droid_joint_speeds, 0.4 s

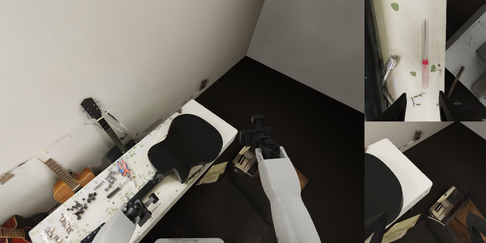R joints 6 -8 0 96 0 -40 1, 595 -280 390, 78 -6 -63, 3 -99 13, 89. L joints -17 27 -24 -81 -15 39 27, 288 240 107, 13 -12 -98, -73 -69 -1, 36. Torso joints -30. Base. Camera 157 57 1126, 56 -1 -83, -1 -100 1

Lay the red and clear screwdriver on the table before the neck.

done
